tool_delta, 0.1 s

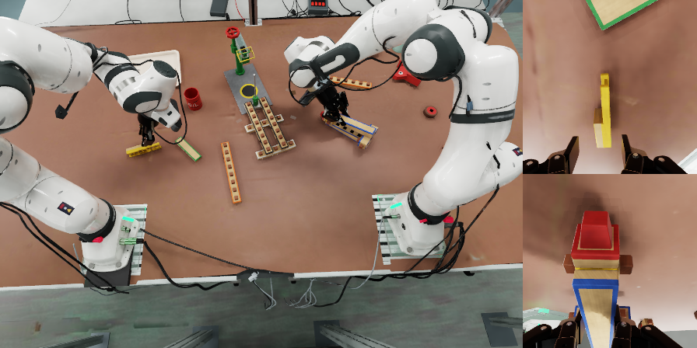R 317 964 637, 63 63 -46, 59 0 81, 32. L -450 949 549, -47 87 -16, 32 0 -95, 50. Camera 1030, -1 92 39, 100 1 0

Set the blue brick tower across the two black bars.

R487499489500500500468 L500500500500500500499
